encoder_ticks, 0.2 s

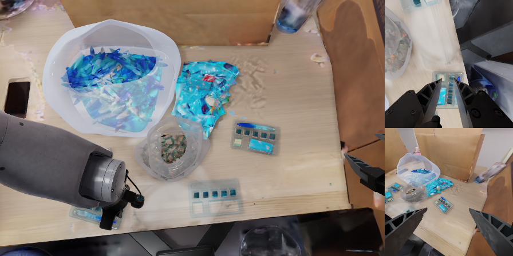R joints 13 57 -8 -129 53 31 50, 251 -394 330, 74 31 -59, 40 -92 2, 82. L joints -33 -75 70 -129 -72 26 -6, 227 146 100, -3 3 -100, -96 28 4, 23. Camera 94 -31 848, 41 -4 -91, -10 -99 0
2199,2693,1954,581,2651,2405,2621,82,1674,1197,2843,575,1229,2341,1976,23

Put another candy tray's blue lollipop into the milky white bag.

2199,2693,1954,581,2651,2405,2621,82,1668,1224,2917,568,1301,2298,1975,23
